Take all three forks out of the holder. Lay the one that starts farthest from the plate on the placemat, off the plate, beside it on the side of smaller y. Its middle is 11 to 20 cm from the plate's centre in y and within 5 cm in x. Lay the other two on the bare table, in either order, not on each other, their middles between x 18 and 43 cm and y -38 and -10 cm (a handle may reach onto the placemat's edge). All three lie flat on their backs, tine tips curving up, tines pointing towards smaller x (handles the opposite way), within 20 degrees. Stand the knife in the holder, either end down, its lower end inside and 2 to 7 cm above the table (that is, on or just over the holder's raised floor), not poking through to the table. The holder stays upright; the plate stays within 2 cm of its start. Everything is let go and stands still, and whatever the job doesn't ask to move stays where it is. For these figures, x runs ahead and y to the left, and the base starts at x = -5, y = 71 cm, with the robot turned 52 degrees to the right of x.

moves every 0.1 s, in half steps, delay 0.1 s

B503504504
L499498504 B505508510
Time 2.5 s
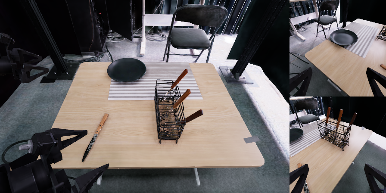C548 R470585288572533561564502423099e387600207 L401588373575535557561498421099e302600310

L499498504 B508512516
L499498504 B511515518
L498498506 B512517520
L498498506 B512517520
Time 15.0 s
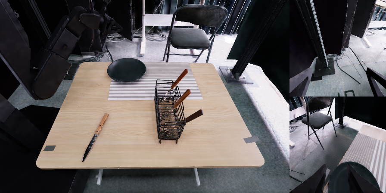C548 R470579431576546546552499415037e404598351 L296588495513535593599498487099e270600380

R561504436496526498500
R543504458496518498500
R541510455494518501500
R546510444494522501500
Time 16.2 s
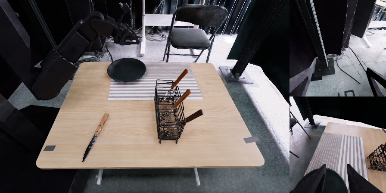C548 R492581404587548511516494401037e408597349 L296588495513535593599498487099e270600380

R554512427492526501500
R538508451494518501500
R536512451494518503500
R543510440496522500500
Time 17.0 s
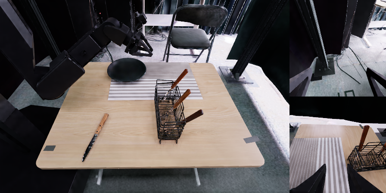C548 R506583384586549486490488401037e414595347 L296588495513535593599498487099e270600380

R550508433496526502500
R537506459500518502500
R530508466500516500500
R526508469498514500500
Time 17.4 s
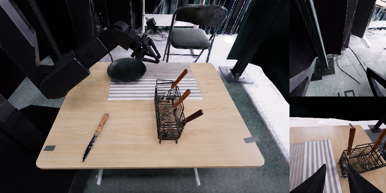C548 R513584374583549473477486404037e418594348 L296588495513535593599498487099e270600380

R528506468498514502500
R525502473500512500500
R520502479500510500500
R516504482500508502500
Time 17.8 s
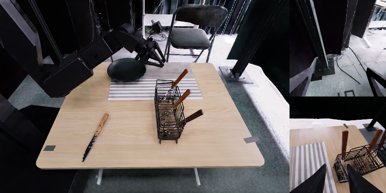C548 R517585369581549467471485406037e420593348 L296588495513535593599498487099e270600380

R514504484500508502500
R514502484500508500500
R514502486500508500500
R514502484500508500500
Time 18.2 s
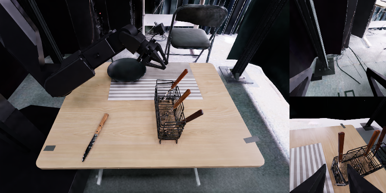C548 R518586367579549464467483407037e421592348 L296588495513535593599498487099e270600380

R511500491
R507500495
R506502497
R506500497
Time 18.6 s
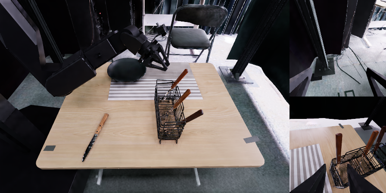C548 R519586366579548462466483407037e422592349 L296588495513535593599498487099e270600380

R504500498
R504500500
hold
hold
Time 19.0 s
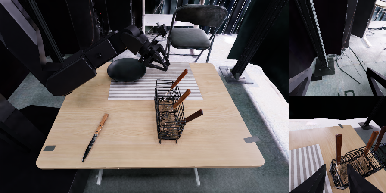C548 R520585366579549462465484408037e422592349 L296588495513535593599498487099e270600380

hold
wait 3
R525504487503504508500
R544508479504508514500
R550504478502508514500
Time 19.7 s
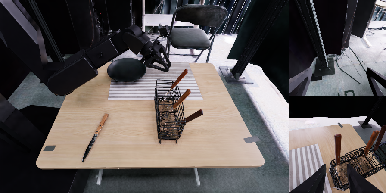C548 R524585363575552459463483409037e425591350 L296588495513535593599498487099e270600380

R537516485501502510500
R527528489501500506500
R519528488
R517522492
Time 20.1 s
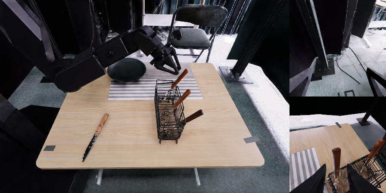C548 R530587360573554458462482409037e431588350 L296588495513535593599498487099e270600380

R515512494
R513512494502500504500
R510514497
R512512497
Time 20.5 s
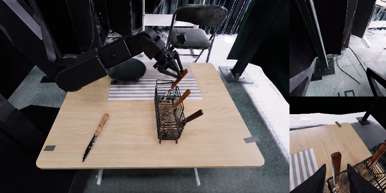C548 R532589358572555458461481410037e432587350 L296588495513535593599498487099e270600380

R512512497
R508510497
R502506500
R500504504
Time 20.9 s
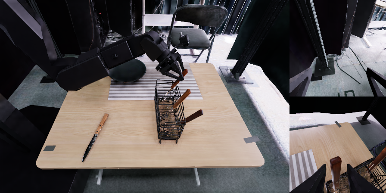C548 R534591357571556458461481410037e433587350 L296588495513535593599498487099e270600380

R500504504
R500506504
R500506504
R500504502
hold
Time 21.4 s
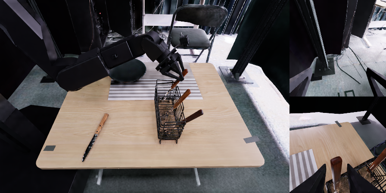C548 R534591358571556458462481409037e433587350 L296588495513535593599498487099e270600380

hold
R500502502500500500463
R500502500500500500463
R500500500500500500477
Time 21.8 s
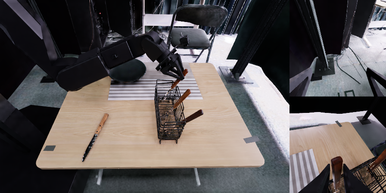C548 R534591358572556458462482409014e433587350 L296588495513535593599498487099e270600380

R498500500500500500486
R498500500500500500486
R500500500500500500486
R508474497
R517448494
R524416495494496499490
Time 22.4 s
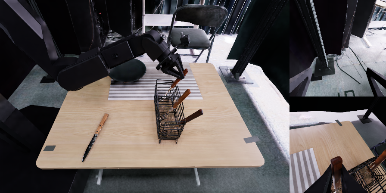C548 R535589358570559459463482409014e436585350 L296588495513535593599498487099e270600380

R524404497490492501490
R522388501486486500490
R523376505482482500490
R534386514480476504490
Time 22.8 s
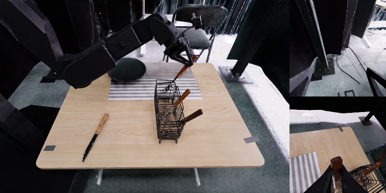C548 R539575360569561461470476408014e444578347 L296588495513535593599498487099e270600380

R543402519479472507490
R550442514475474509490e549442486
R556478509473474513490e541448491
R557522507476476519490
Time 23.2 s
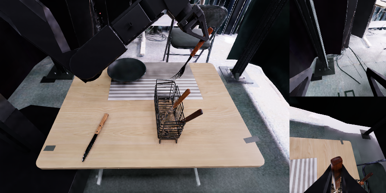C548 R550557366574560470495460408014e455565343 L296588495513535593599498487099e270600380

R557536503474476519490
R549544506472476520490
R541552507472476520490
R527564507472474520490
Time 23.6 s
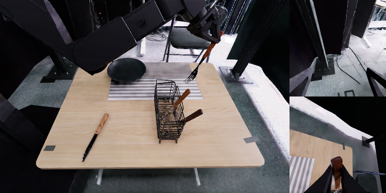C548 R560563370573564475516449416014e460557342 L296588495513535593599498487099e270600380

R518570502472474520490
R508576503472474520490
R504576500470474518490
R500576498470472518490
